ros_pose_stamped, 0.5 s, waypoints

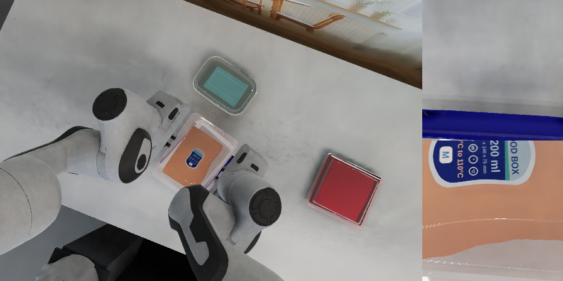R 436 -41 84, 7 32 -94, 97 -22 0, 17. L 466 122 102, -3 -31 -95, 97 -22 4, 14. Camera 438 -14 973, 8 4 -100, 40 -92 0
right_pose: {position: {x: 0.4363, y: -0.0406, z: 0.0840}, orientation: {x: -0.771, y: -0.615, z: -0.130, w: 0.103}}
right_gripper: {position: 0.0171}
left_pose: {position: {x: 0.4662, y: 0.1223, z: 0.1022}, orientation: {x: 0.774, y: 0.613, z: -0.109, w: 0.111}}
left_gripper: {position: 0.0141}

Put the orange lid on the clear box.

right_pose: {position: {x: 0.4180, y: -0.0310, z: 0.0899}, orientation: {x: -0.801, y: -0.578, z: -0.132, w: 0.090}}
left_pose: {position: {x: 0.4765, y: 0.1064, z: 0.0936}, orientation: {x: 0.801, y: 0.574, z: -0.136, w: 0.104}}
left_gripper: {position: 0.0148}
